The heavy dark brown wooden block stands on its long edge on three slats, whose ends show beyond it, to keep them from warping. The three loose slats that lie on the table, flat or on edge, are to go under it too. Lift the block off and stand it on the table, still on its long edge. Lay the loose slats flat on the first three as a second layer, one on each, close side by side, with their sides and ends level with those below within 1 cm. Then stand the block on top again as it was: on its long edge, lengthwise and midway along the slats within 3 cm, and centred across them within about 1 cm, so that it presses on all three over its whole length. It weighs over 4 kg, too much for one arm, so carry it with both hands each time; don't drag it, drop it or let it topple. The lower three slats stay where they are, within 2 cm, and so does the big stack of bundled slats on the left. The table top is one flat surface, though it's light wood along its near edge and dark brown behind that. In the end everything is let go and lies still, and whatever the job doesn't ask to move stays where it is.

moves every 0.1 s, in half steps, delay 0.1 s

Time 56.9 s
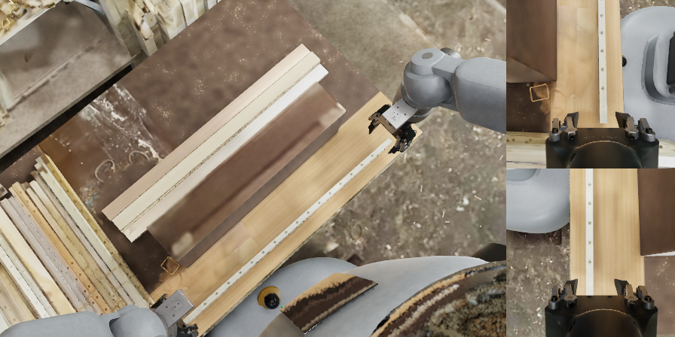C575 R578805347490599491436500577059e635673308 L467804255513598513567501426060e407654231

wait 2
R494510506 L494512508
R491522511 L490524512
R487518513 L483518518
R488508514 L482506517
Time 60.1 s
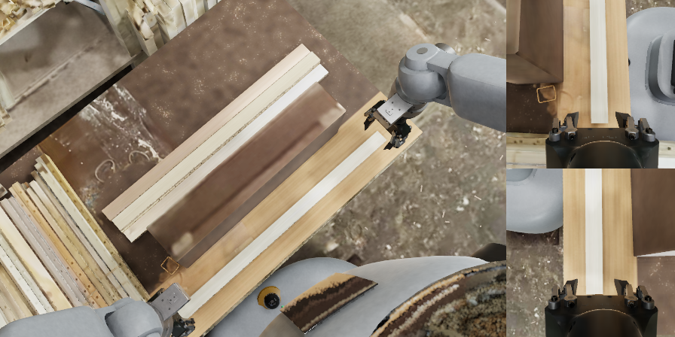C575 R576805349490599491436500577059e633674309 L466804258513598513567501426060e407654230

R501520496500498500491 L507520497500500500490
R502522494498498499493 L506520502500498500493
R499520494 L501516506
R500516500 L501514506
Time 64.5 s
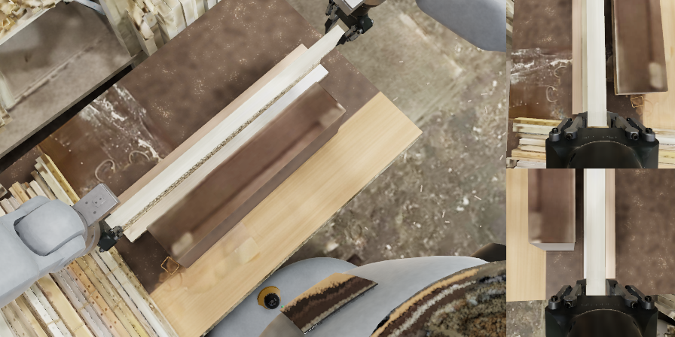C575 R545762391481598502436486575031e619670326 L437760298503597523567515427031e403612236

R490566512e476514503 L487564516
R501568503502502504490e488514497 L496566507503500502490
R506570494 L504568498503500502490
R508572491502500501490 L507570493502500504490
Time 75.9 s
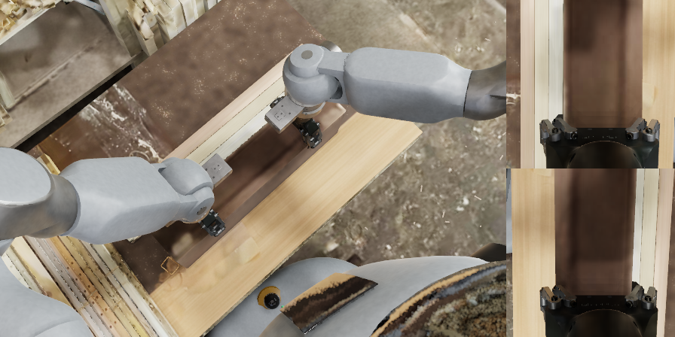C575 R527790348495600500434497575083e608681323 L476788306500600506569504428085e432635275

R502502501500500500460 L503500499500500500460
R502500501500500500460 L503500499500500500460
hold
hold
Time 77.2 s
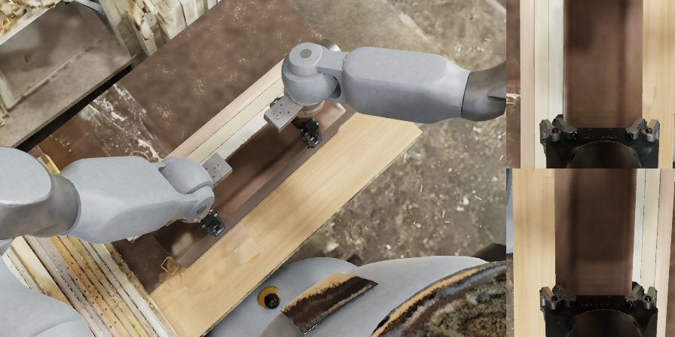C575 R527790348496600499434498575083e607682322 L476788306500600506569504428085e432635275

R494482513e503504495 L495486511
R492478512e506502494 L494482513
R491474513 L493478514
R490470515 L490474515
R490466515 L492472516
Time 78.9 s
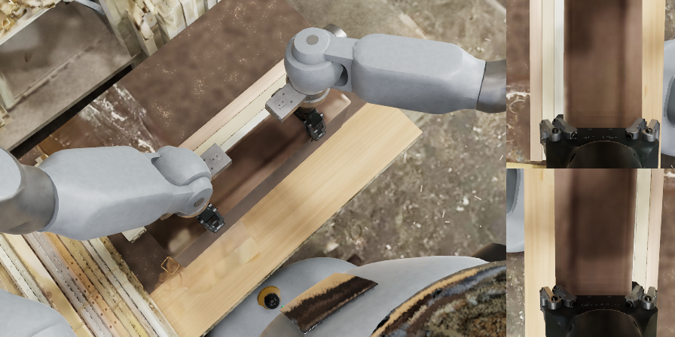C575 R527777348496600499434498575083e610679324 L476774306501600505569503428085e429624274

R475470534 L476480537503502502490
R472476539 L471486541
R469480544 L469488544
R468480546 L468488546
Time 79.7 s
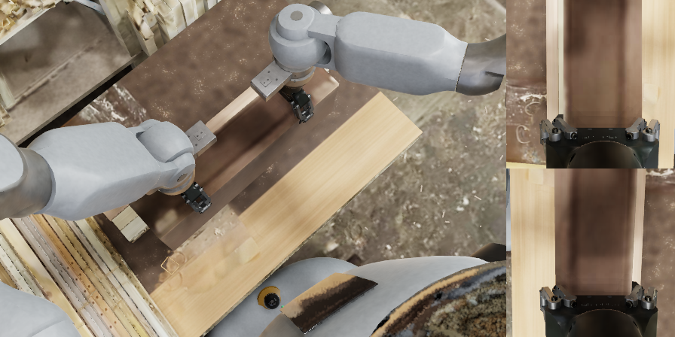C575 R521775356496600499434499575083e604677329 L470772314501600504569503427085e431620276

R469484547 L470490550
R469486547 L468492548
R469488547 L468496548
R469488547e471484522 L468498548
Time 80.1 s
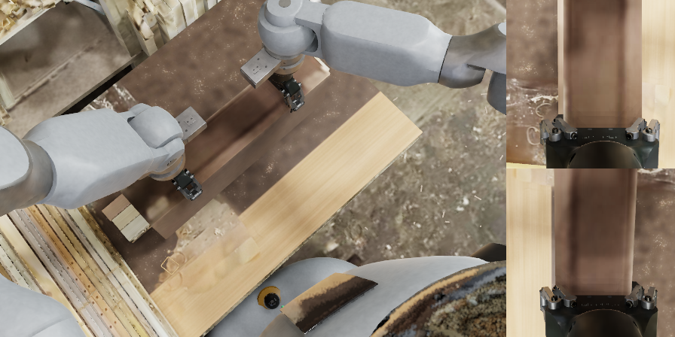C575 R517775362497600499434498575083e598677331 L466772321501600505568503427085e433621277

R470488545e471482522 L469498547
R469488547 L469498547
R470490542 L470496545e497512498
R472488539 L470496542e495512497
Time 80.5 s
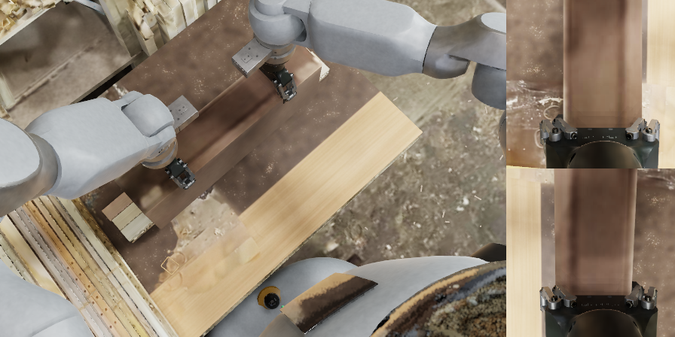C575 R513777368497600499434499575083e591676334 L462775327501600505568503427085e434623278

R479484532 L478492533
R481484528 L480492530
R480484527e487482516 L480492530
R480484527e487482516 L480492530
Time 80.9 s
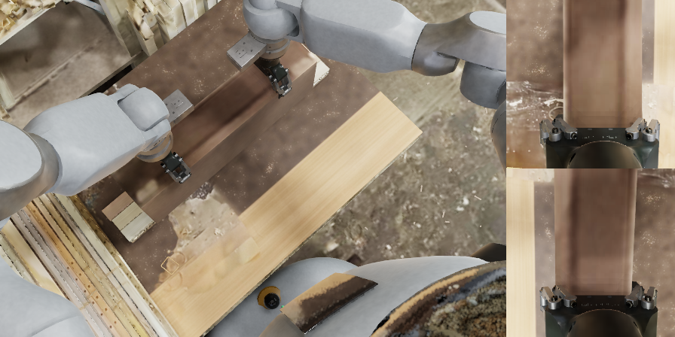C575 R511779371497600499434499575083e588676334 L460776330501600505568503427085e434626278

R481486528 L480494530
R481490526 L481498528
R484488521 L483494522
R486486517 L485492519
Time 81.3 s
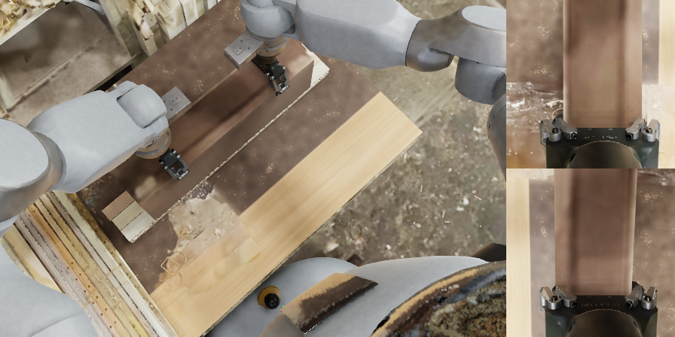C575 R510780373497600499434499575083e586675335 L459777332500600505568503427085e435628278

R486486517 L487494520e492504494
R486486517 L487492520e490504493
R486484514 L486490517
R486482514 L487488516
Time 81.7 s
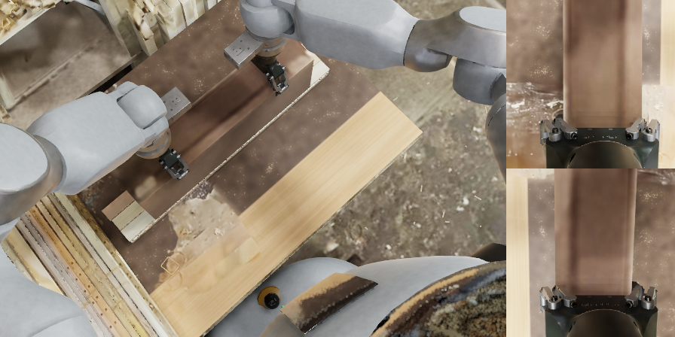C575 R510781374497600499434498575083e585675335 L459778332500600505568503427085e435630278

R487482516e502488508 L486486517
R487482516 L486486517
R489480517 L488486518
R490482515 L489488517
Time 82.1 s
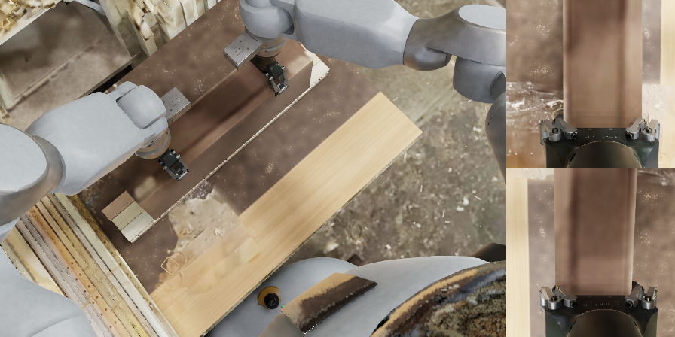C575 R510781374497600499434498575083e585675336 L458778332500600505568504427085e434630277

R491484511 L491490513
R492488509 L494494508
R492492504 L495496504
R494496501 L496498502
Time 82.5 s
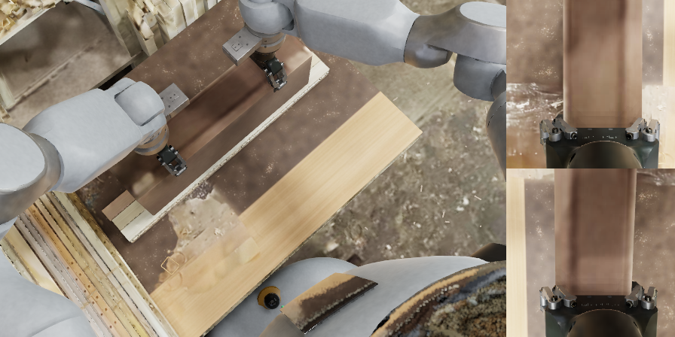C575 R509779375496600500434497575083e585674336 L457777334500600506568504427085e434629277

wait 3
R499502497 L499502497
R502506494 L501506496
R504510491 L503508492
R506514487499502502490 L505512489
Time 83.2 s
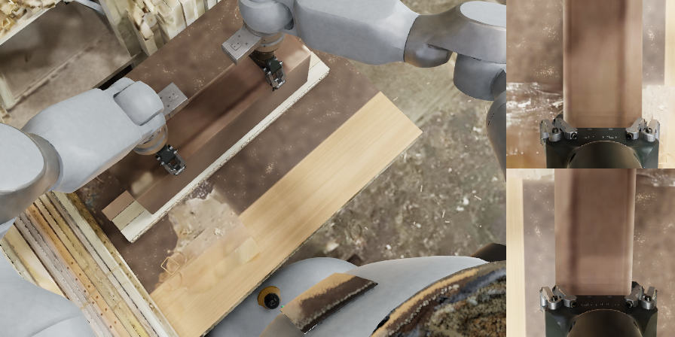C575 R508779376495600501434496575083e585674336 L457777334499600507568505427085e434629277

R508518484 L509514487
R510518485 L509516487499502502490
R500500500500500500490 L500500500500500500490
R500500500 L500500500
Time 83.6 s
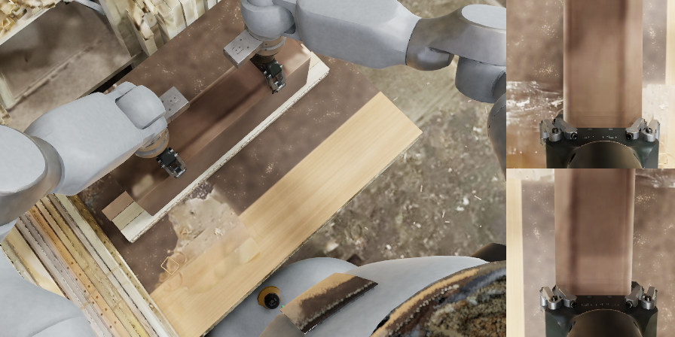C575 R508780375494600501435495575083e586675336 L457778333499600507568506427085e434630277

R497492508 L497492508
R494486513 L496494509
R495480516 L495488511
R495480516 L498492506
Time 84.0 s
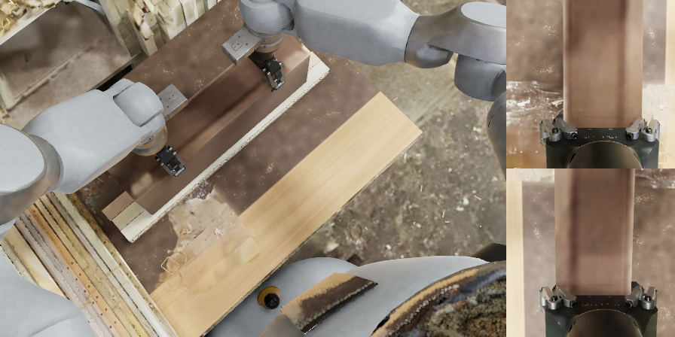C575 R507778376494600501434495575083e585674336 L456777334499600506569505428085e434629277

R496480517 L501496503
R496480517 L504502498
R495480518 L506504494
R495474523 L503496499
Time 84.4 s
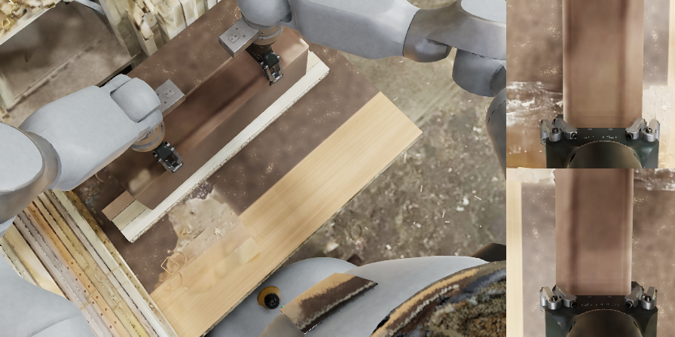C575 R506775377494600501434496575083e584672338 L455776335499600507569506428085e434628277

R492466531 L503496499
R490464534 L501490506
R491472532 L500484507
R492464533 L504482505
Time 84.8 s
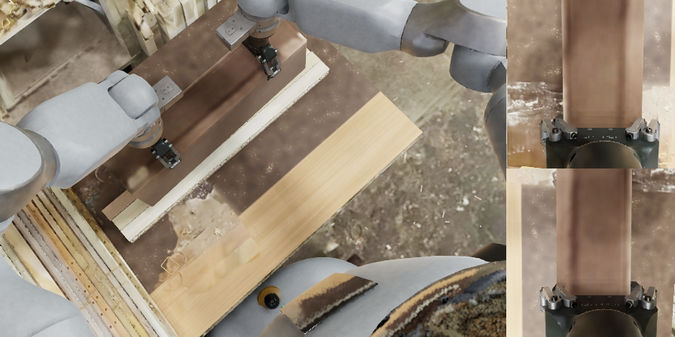C575 R505772379494600499434497575083e583671338 L455774337499600507569506428085e434627277

R491470532 L500490507
R494472532e496488509 L503488502e503490502
R494476532505502503490 L502490504
R496478528505504503490e501490506 L506500499
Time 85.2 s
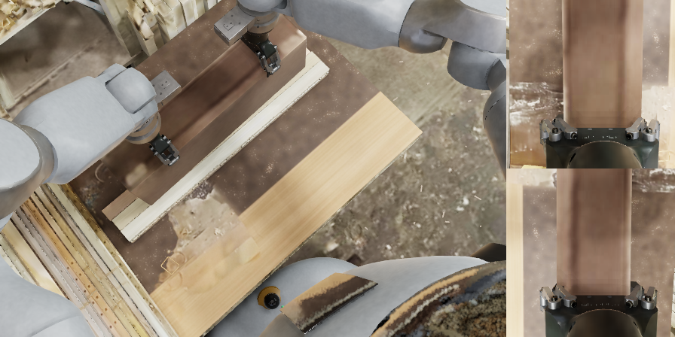C575 R505771380495600499434497575083e582670339 L454772338499600506569505428085e434626278

R497482522 L507502497
R499490516 L508506491
R500494514 L510506488
R500494514 L510506488
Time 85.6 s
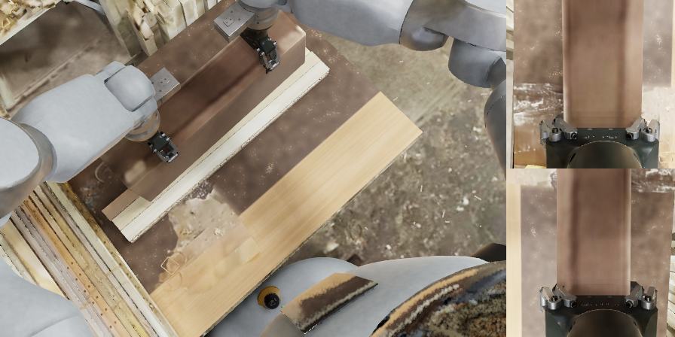C575 R504769381494600500434496575083e582670339 L454772339499600508569506428085e434625278

R500494514 L508506488
R500494514 L508506488
R500494514 L509506489
R500494514 L509506489
R500494514 L508506488
R501496513 L508506488
R501496513 L510508488
R502498511 L512508486
R503498509 L510508485
R504500508 L511510483497502501490
R506504506e504488508 L512510482
R506506506e504486508 L512512482
R509504508500502500490 L517512482
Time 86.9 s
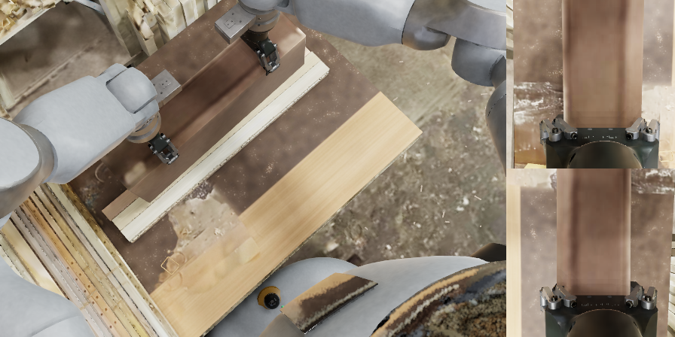C575 R504770380493600500434496575083e583669340 L454772338498600507569507428085e434625278

R508502510 L514510486496502499490
R508502510 L513510487
R506504509 L513512484
R506508506 L512512482
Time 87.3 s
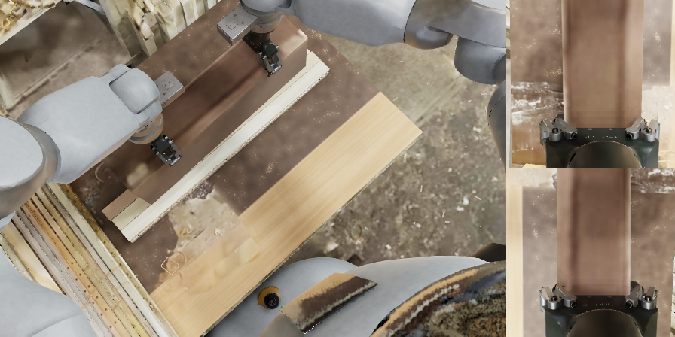C575 R505770379493600499434496575083e584668340 L454773338497600507569507428085e435626278

R505508503 L512512482
R508508503501502503490 L515512481496502499490
R508508503 L515512481
R507508504e507492504 L514512483
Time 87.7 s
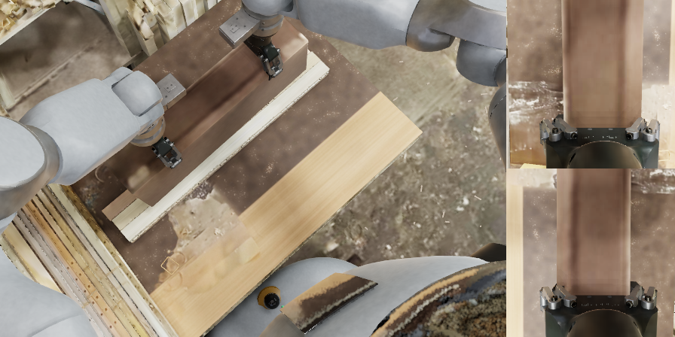C575 R506772378492600498434496575083e584669340 L455774337497600506569506428085e435627278

R504506505e504492505 L511512483497502501490
R506504506 L511510483
R506504506500502500490 L512510486
R506506506 L513510484496502499490
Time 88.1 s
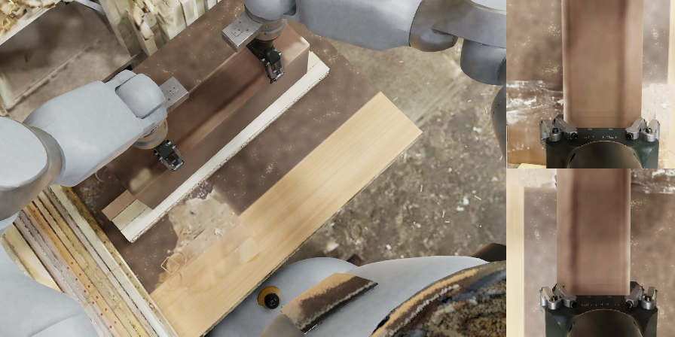C575 R506773377492600498434496575083e585669340 L455775336497600506569507428085e435627278

R507508504 L514512483
R508508503 L511512483
R508508503501502503490 L511512483496502499490
R507508504 L511512483
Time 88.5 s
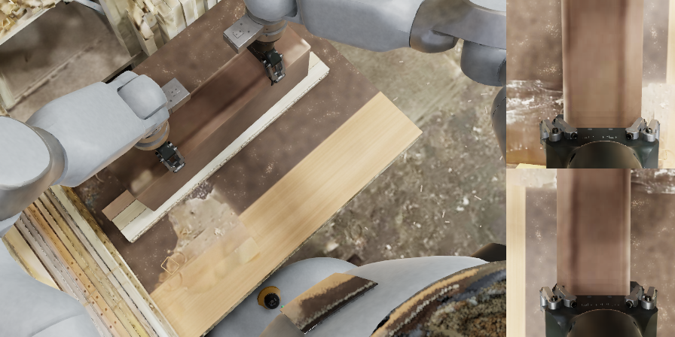C575 R507775376492600497434497575083e586669340 L456775335496600505568506427085e436628279

R507508504 L513512484
R505508503 L510510485497502501490
R505508503 L510510485
R505508503499502502490 L511510483
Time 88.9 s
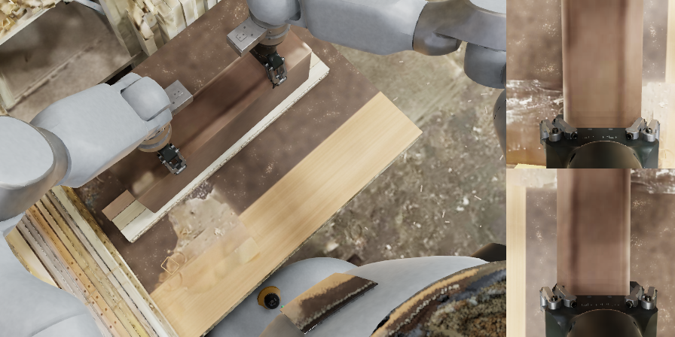C575 R508776375491600497435496576083e587670339 L457776334496600504568506427085e436628279

R508508503 L511510483496502499490
R508508503 L513510484
R509508504 L513512484
R507508504 L511512483497502501490
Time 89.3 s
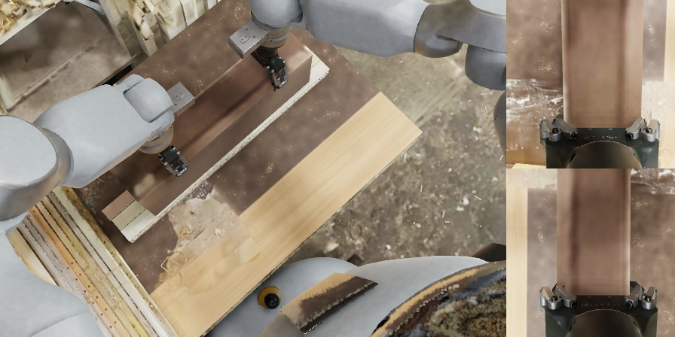C575 R508777374490599496435497576083e587670339 L457777333495600503568505427085e437629279

R507508504 L510510485
R508508503501502503490 L511510483
R508510503 L512510486
R507510504 L512512486496502499490
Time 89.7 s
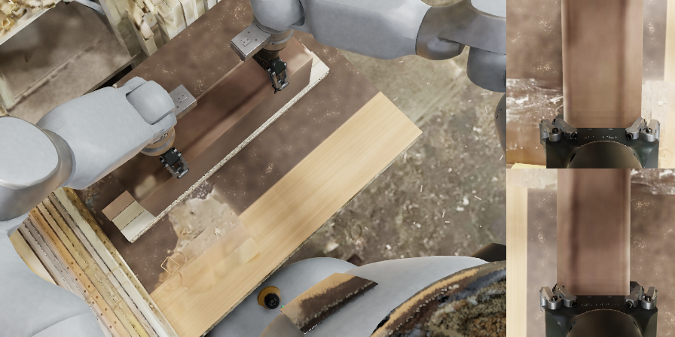C575 R509779374489599496435496576083e588671338 L458778332495600503568506427085e437630279

R504508508 L509512487
R503508509 L508512488
R502510508 L508514488
R502510508 L508514488
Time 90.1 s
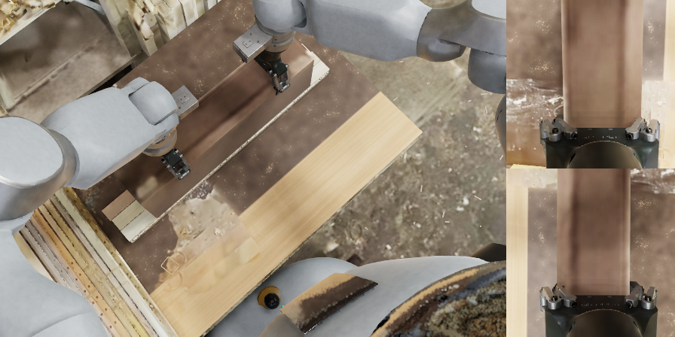C575 R509780373489599496435496576083e589671338 L458779332494600502568506427085e438630280

R502510508 L508514488
R502510508 L508514488
R503510507 L506514487
R502508504 L507514486
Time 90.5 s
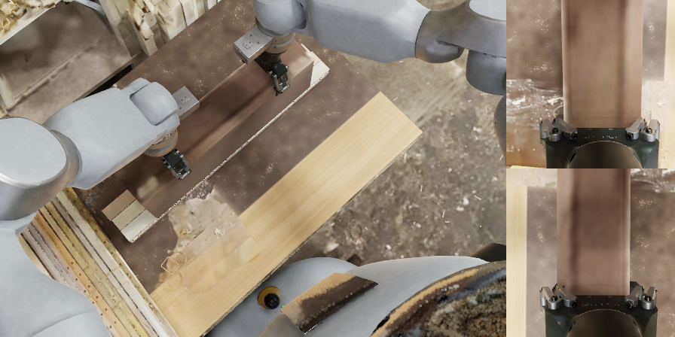C575 R509781373489599496435496576083e588672338 L458780332495600502568505427085e438631280

R502506504501502498490 L505514484
R501506503 L507514483
R502508501 L508516481
R503508499 L506518480
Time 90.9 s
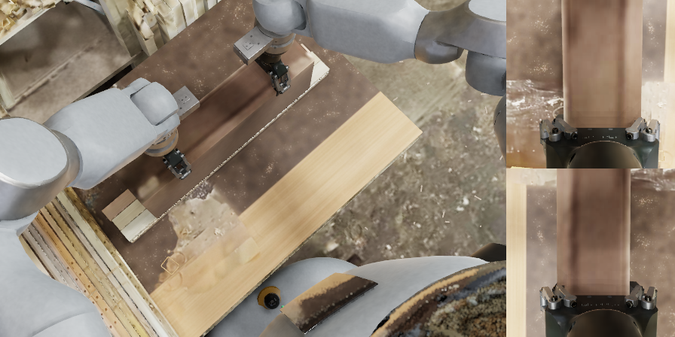C575 R510782374490599496435496576083e588672337 L458780332495600502568505427085e438632280

R501510498 L506518480
R502510497 L507518478
R502510497 L507518478
R501510498 L507518478
R501510498 L507518478
R501510498 L507518478
R501510498 L507518478
R501510498 L507518478
R501510498 L507518478
R501510498 L507518478
R501510498498502499520 L507518478496500499518
R501510498498502499520 L507518478496500499518
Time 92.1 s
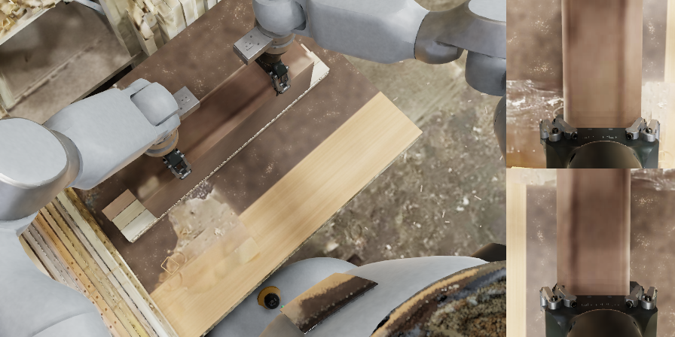C575 R510782374490599496435496576083e588672337 L458781332495600503568506427086e438632280

R502510497500500500517 L507518478496500499515
R513514492499500497506 L508508488498502499505
R517514489 L506504494
R513512492 L503504495
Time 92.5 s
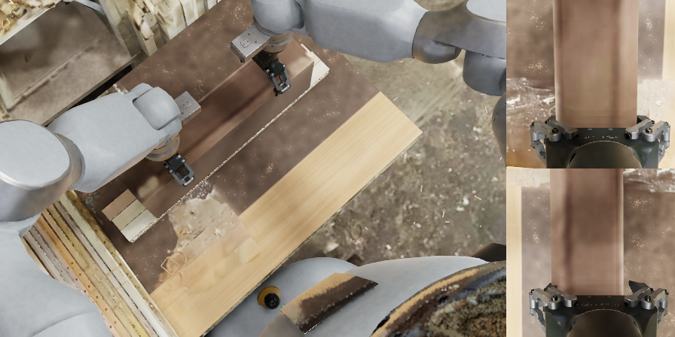C575 R508782375488599497436495577101e587672337 L459783330495600501568505426102e438633280

R511508495 L502502497
R507482497 L502478497
R504458498 L502454497
R498422503 L506420499
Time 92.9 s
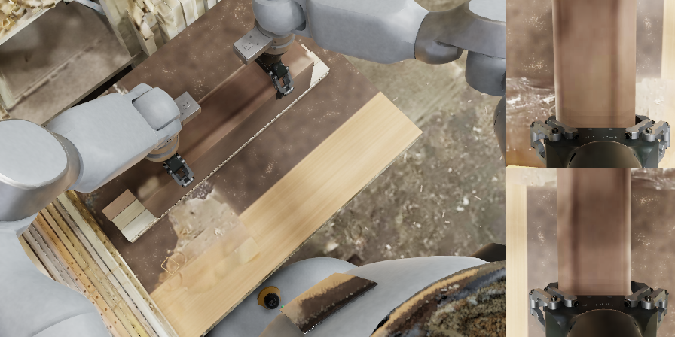C575 R510782373490599496436497577101e588672337 L459782330494600501567505426102e438632280

R493398503 L506400502
R501390513498498506500 L497396493506500492500
R510396518494498508500 L488404482511500483500
R520418528493500507500 L479426474513500480500
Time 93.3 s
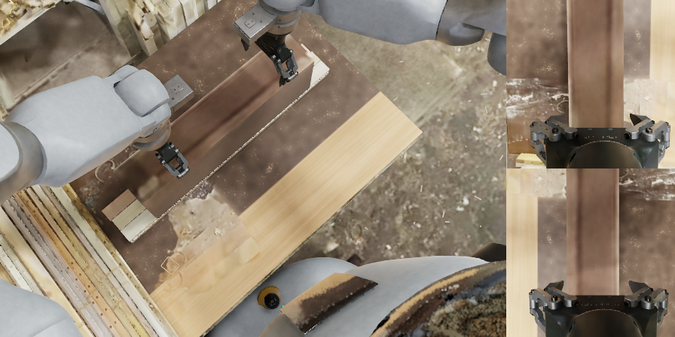C575 R511762374489599494436498576101e595665341 L458761329498600504568504427102e431616275

R517438525493498507500 L485442476513500480500
R510468514 L492472480507500490500
R503488509e504484508 L500490493e497486493
Re501488506 L507498500
